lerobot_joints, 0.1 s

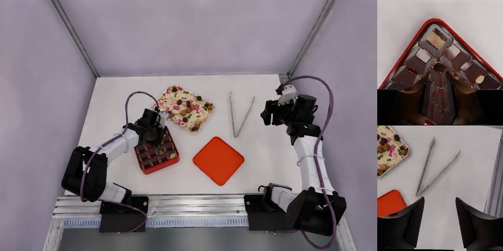R joints -13 63 52 -23 -23 -14, 330 -314 219, 83 23 -51, 26 -97 0, 61. L joints -23 83 46 -23 2 4, 283 178 61, 43 -23 -87, -46 -89 1, 30. Camera -158 17 966, 50 1 -87, -1 -100 -2
{"right_j1.pos": -12.8, "right_j2.pos": 62.5, "right_j3.pos": 51.7, "right_j4.pos": -23.5, "right_j5.pos": -23.5, "right_j6.pos": -14.5, "right_grip.pos": 63, "left_j1.pos": -23.4, "left_j2.pos": 83.2, "left_j3.pos": 46.0, "left_j4.pos": -23.3, "left_j5.pos": 2.0, "left_j6.pos": 3.5, "left_grip.pos": 31}

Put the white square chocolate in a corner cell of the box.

{"right_j1.pos": -12.8, "right_j2.pos": 62.5, "right_j3.pos": 51.7, "right_j4.pos": -23.5, "right_j5.pos": -23.5, "right_j6.pos": -14.5, "right_grip.pos": 62, "left_j1.pos": -23.0, "left_j2.pos": 75.4, "left_j3.pos": 47.1, "left_j4.pos": -26.2, "left_j5.pos": 2.5, "left_j6.pos": 3.7, "left_grip.pos": 31}
